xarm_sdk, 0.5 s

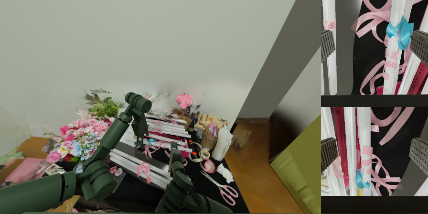R 485 -65 123, 71 -1 -70, -69 13 -71, 85. L 553 102 147, 11 -9 -99, 98 -18 12, 85. Base. Head 0 32. Camera 106 2 696, 85 0 -53, 0 -100 0
right.set_servo_cartesian([485.1, -65.1, 123.4, -134.7, 4.8, -95.9])
right.set_gripper_position(850)
left.set_servo_cartesian([552.8, 102.2, 146.8, 172.8, 4.1, 79.0])
left.set_gripper_position(850)
base.move(0.0, 0.0, 0.0)
head.move(0.0, 31.8)

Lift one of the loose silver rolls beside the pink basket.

right.set_servo_cartesian([485.1, -65.3, 123.4, -134.7, 4.7, -95.9])
left.set_servo_cartesian([552.8, 102.2, 146.8, 172.9, 4.2, 78.9])
base.move(25.1, 0.2, -0.1)
